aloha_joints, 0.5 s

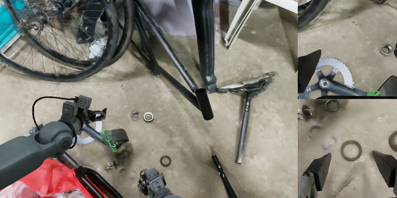R joints -61 59 -29 94 41 -26 29, 338 -29 66, 52 28 -81, 47 -88 0, 63. L joints 27 -39 41 -92 -74 15 -27, 584 193 220, 72 -19 -67, -26 -97 0, 101. Camera 100 -45 1196, 47 2 -88, 4 -100 0
[0.463, -0.681, 0.717, -1.604, -1.283, 0.257, -0.467, 0.99, -1.071, 1.028, -0.508, 1.648, 0.723, -0.455, 0.503, 0.62]

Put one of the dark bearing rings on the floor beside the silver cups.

[0.463, -0.681, 0.717, -1.604, -1.283, 0.257, -0.467, 1.00, -1.011, 1.119, -0.537, 1.433, 0.692, -0.370, 0.425, 0.62]
